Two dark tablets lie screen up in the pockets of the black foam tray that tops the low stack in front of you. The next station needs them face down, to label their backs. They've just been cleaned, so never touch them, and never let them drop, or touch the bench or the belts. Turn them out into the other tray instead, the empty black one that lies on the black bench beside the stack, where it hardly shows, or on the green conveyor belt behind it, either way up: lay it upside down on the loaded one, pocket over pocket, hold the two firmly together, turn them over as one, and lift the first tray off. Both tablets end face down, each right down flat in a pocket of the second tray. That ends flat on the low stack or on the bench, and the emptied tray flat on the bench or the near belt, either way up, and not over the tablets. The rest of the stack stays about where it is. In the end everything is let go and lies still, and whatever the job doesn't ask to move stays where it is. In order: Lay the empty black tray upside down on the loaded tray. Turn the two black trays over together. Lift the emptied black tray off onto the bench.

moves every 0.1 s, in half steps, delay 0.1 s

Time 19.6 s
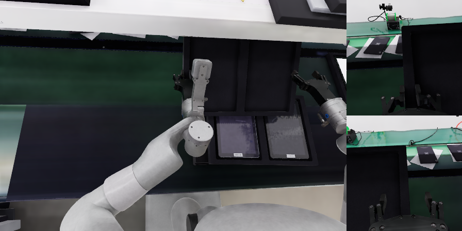C569 R622622338495533594600501505071e640632203 L525632338496533594600500504019e465633233

L504494502e521514487
hold
hold
hold
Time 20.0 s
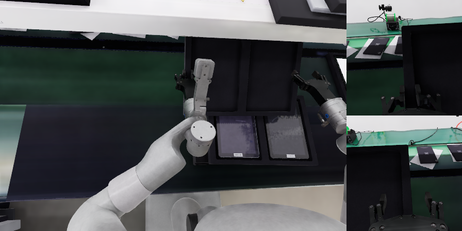C569 R622622338495533594600501505071e640632203 L525631338496533594600500505019e467635232

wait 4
R502508504500502500488
R504518508500502500488
R504524508498500500481
R504526508496500500487 Le515510485
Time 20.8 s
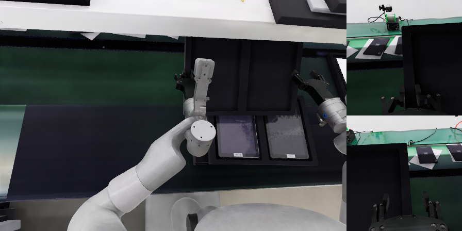C569 R623623339496533594600500504059e640632204 L525631338496533594600500505019e468635232

R503524510498500498485 Le517512481
R501522512498500498491 L500504496
R499522510498500500492
R501518510
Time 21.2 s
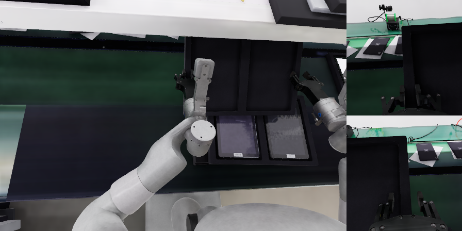C569 R623628341496535594600500504043e641632204 L525631338496533594600500505019e469636230

R500514506
R500510504 Le519512483
R500506502500500500461 Le517510483
R500504502500500500461 L500504498
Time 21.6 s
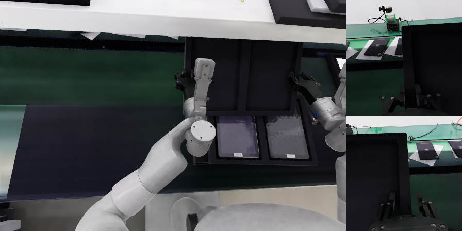C569 R623630342496535594600500504034e641632205 L525631338496532595600500505019e471637229

R500502500500500500473
R500502500500500500482
R500502500500500500482
R500502500500500500482
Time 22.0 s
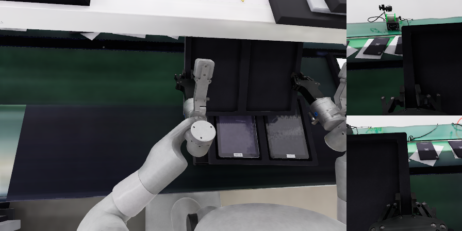C569 R623630342496535594600500504019e641632205 L525631338496533594600500505019e471637228

L500500500500500500523
L500500500500500500523
L498488494500500500520
L499478488500500500505
